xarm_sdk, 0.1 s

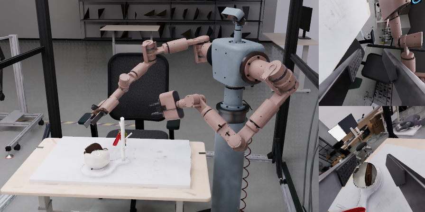R 784 -126 205, 73 59 -36, 40 -79 -47, 59. L 435 -111 247, 49 -80 -36, 18 -31 93, 42. Camera 1022 1619 933, -32 -88 -34, -94 34 0
right.set_servo_cartesian([783.7, -126.0, 205.3, -127.2, -53.9, -19.7])
right.set_gripper_position(616)
left.set_servo_cartesian([435.3, -110.8, 247.0, 111.1, -0.5, 31.2])
left.set_gripper_position(437)

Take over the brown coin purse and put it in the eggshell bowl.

right.set_servo_cartesian([779.9, -120.2, 201.8, -127.5, -53.5, -18.7])
right.set_gripper_position(618)
left.set_servo_cartesian([433.0, -114.0, 247.2, 111.0, -0.2, 31.1])
left.set_gripper_position(436)
